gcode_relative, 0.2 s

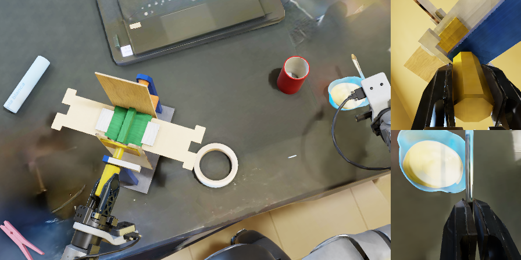R 201 -476 72, 45 -39 -80, -18 -92 34, 5. L 313 93 172, 68 -73 2, 52 46 -72, 26. Camera 96 35 979, 26 -15 -95, -49 -87 0

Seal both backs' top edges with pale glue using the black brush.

T1 G91 G1 X0.3 Y-0.5 Z1.2 A-1.0 B0.7 C1.0 S0.0
T2 G91 G1 X0.0 Y0.0 Z0.0 A0.0 B0.0 C0.0 S0.0
